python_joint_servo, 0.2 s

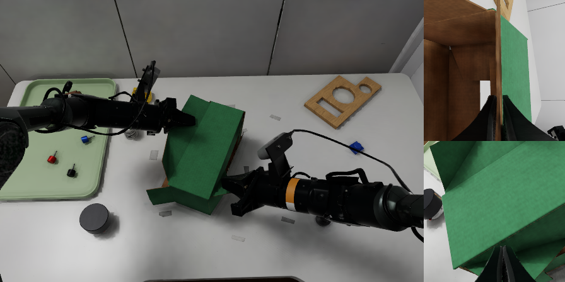R joints 29 93 -26 -51 -38 56, 251 -39 135, 38 79 -49, 67 -59 -45, 0. L joints -10 124 -71 -88 60 59, 406 38 134, 16 -91 -39, -19 -41 89, 2. Camera -1 -2 698, 53 -1 -85, -2 -100 0
right.servo_j([0.510, 1.623, -0.456, -0.894, -0.655, 0.979])
right.gripper.move(0.000)
left.servo_j([-0.167, 2.157, -1.248, -1.538, 1.050, 1.024])
left.gripper.move(0.002)

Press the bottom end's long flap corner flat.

right.servo_j([0.566, 1.740, -0.405, -0.680, -0.738, 0.766])
right.gripper.move(0.001)
left.gripper.move(0.000)
